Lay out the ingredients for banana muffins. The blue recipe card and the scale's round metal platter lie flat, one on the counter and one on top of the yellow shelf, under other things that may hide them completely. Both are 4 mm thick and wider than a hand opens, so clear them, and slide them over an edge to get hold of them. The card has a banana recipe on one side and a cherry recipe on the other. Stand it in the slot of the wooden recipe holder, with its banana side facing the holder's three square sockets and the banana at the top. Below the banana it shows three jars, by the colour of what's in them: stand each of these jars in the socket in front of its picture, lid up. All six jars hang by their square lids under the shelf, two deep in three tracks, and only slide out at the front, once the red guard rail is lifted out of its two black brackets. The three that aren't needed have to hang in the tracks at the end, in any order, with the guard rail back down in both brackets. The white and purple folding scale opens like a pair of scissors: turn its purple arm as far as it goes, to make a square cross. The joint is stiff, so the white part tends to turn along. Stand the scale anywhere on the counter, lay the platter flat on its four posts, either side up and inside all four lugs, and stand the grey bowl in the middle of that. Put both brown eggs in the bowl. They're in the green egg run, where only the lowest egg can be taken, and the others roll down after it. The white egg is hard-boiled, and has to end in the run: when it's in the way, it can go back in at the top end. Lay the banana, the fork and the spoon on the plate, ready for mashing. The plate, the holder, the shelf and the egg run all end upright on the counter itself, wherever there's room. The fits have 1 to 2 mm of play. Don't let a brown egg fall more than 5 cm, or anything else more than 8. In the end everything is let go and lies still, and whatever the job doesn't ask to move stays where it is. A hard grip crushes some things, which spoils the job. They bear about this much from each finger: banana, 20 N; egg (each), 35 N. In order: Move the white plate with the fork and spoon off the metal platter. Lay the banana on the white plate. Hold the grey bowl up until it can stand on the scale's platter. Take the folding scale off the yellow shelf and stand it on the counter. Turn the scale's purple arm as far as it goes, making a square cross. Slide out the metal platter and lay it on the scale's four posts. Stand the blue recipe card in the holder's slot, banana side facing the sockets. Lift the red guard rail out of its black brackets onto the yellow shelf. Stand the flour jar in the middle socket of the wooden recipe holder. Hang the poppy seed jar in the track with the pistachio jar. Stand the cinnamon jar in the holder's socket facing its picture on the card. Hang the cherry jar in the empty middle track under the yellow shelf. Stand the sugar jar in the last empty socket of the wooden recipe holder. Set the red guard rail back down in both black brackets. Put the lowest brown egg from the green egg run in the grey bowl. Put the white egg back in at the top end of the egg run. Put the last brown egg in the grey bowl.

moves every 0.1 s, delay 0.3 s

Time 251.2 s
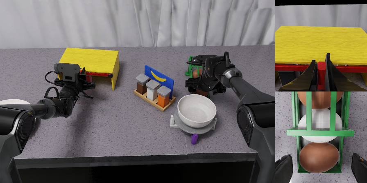C543 R562670431501590544600500497078 L448655443511518598599500489015

R499505503
R499504502501500501495
R499503502501500501495
R499503502500500501493
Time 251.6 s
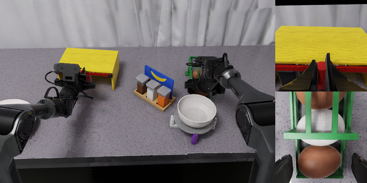C543 R562672431501590543600500497078 L448655443511518598599500489015

R499501502500500500493
R500501501500500500493
R500500501500500500493
R500499501501500500494
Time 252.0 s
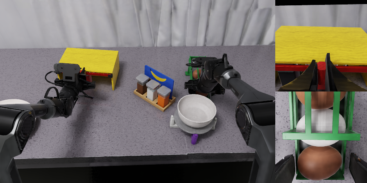C543 R562673431501590544600500497070 L448655443511518598599500489015

R500498501
R500499501
hold
hold
